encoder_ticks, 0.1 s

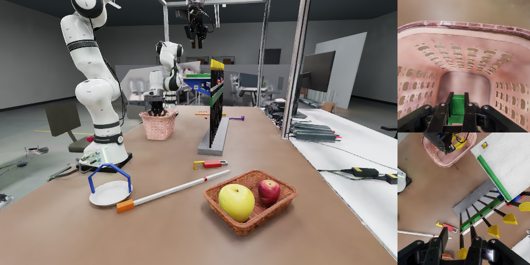R joints 6 -13 21 -92 7 82 -113, 395 -264 574, 3 4 -100, 63 78 5, 40. L joints -66 27 -16 -119 24 160 -16, 100 -127 113, 7 -27 -96, -99 -13 -4, 21. Camera 556 -1301 454, -14 94 -32, 99 14 0
2112,1896,2289,1003,2131,2976,767,40,1300,2352,1861,691,2326,3867,1864,21

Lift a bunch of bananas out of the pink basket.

2112,1896,2289,1003,2131,2976,767,40,1345,2247,1809,641,2262,3814,1916,0
